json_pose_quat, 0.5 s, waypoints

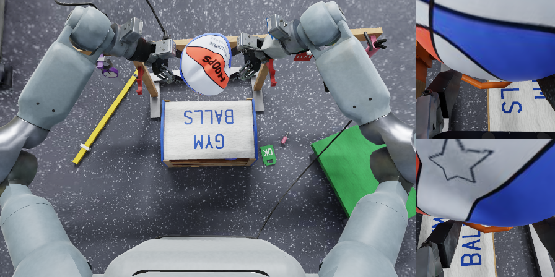R 565 -58 435, 0 70 -71, 100 0 1, 70. L 556 60 437, 1 -71 -71, -100 0 -1, 71. Camera 155 -8 1213, 24 1 -97, 0 -100 -1
{"right": {"position": [0.565, -0.058, 0.435], "rotation": [0.267, -0.652, -0.656, -0.271], "gripper": 0.070}, "left": {"position": [0.556, 0.060, 0.437], "rotation": [0.266, 0.653, -0.654, 0.275], "gripper": 0.071}}

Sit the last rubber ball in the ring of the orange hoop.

{"right": {"position": [0.569, -0.058, 0.415], "rotation": [0.268, -0.656, -0.652, -0.270]}, "left": {"position": [0.560, 0.060, 0.417], "rotation": [0.268, 0.657, -0.651, 0.271], "gripper": 0.070}}
